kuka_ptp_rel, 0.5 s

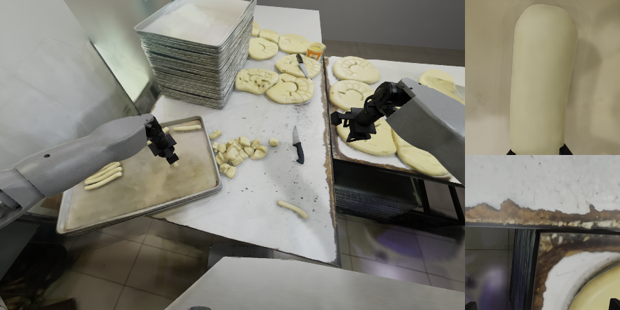R joints -41 -63 45 101 25 -35 87, 572 -377 251, 13 -5 -99, 99 -9 13, 65. L joints 50 65 -74 -94 -26 -17 69, 529 382 103, 0 1 -100, -66 75 1, 20. Torso joints -68. Base. Head 2 60. Camera 157 64 765, 50 2 -87, 4 -100 0

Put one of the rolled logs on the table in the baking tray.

R: GRIP(66.5)
L: PTP_REL {A1 -1.09, A2 -1.14, A3 -0.68, A4 2.01, A5 -1.34, A6 -0.36, A7 -2.03}
L: GRIP(17.0)
